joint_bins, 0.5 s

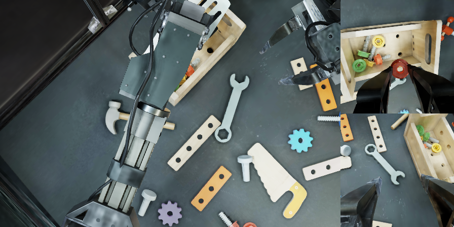R joints -17 -30 60 -8 10 1, 95 -162 149, 24 72 -66, 97 -22 11, 59. L joints 24 45 -55 2 83 -67, 242 -83 162, 14 -24 -96, -1 -97 24, 23. Camera 143 62 763, 4 -3 -100, -70 -72 0

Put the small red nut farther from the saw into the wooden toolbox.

128 128 128 128 128 128 255 126 134 118 128 131 124 0
